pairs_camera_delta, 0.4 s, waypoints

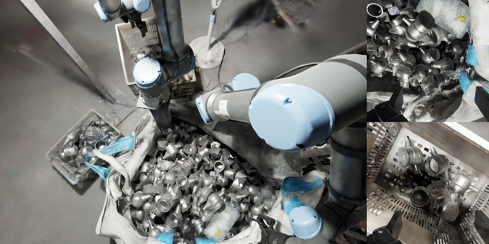R -260 -524 1031, -6 34 94, -71 -68 20, 87. L 272 443 718, -43 20 88, -15 95 -29, 88. Camera 1542, 0 -28 -96

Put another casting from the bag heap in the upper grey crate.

R: position x=-79 y=+126 z=-37 rotation rx=+0.8 ry=+0.9 rz=+0.3 grip=+1 | L: position x=+0 y=+0 z=+0 rotation rx=+0.0 ry=+0.0 rz=-0.1 grip=-1
